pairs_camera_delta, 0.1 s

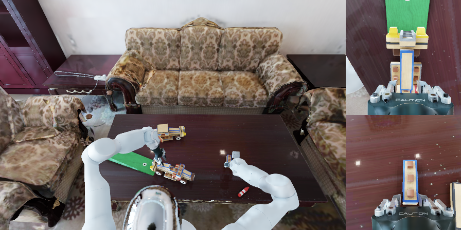R 433 387 1357, 11 26 96, 98 12 -15, 38. L -59 338 1241, 33 74 58, 35 -67 65, 43. Camera 1262, -3 -70 -71

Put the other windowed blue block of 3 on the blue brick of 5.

R: position x=+1 y=+0 z=+0 rotation rx=-0.1 ry=+0.1 rz=-0.1 grip=-38 | L: position x=+0 y=+0 z=+0 grip=+1
